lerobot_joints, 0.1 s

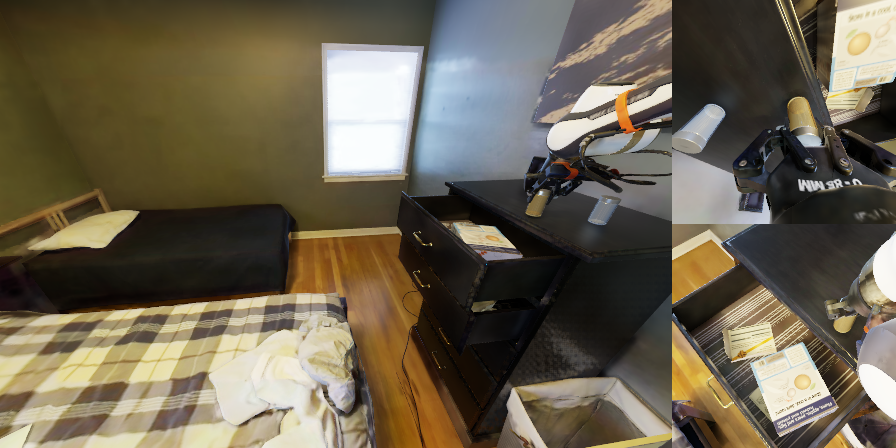R joints -16 -5 0 -122 -6 137 16, 578 -181 61, 28 -16 -95, 48 87 -1, 44. Camera -54 572 333, 88 -10 -46, -11 -99 0
{"j1.pos": -16.4, "j2.pos": -5.4, "j3.pos": 0.3, "j4.pos": -122.1, "j5.pos": -6.4, "j6.pos": 136.6, "j7.pos": 15.9, "grip.pos": 50}

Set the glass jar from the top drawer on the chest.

{"j1.pos": -16.4, "j2.pos": -5.8, "j3.pos": 0.3, "j4.pos": -124.0, "j5.pos": -6.9, "j6.pos": 139.1, "j7.pos": 15.9, "grip.pos": 84}
